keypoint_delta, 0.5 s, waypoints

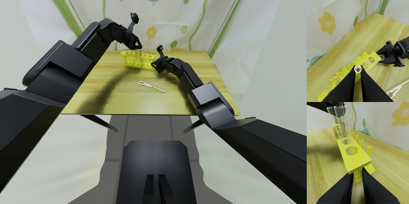R 2 380 517, -70 38 61, 66 0 75, 20. L -79 281 542, 59 66 46, 61 0 -79, 12. Base. Camera 426, 0 87 49, 100 -1 0

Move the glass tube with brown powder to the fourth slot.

R500500500503500503497500496 L499513501497500503503500495
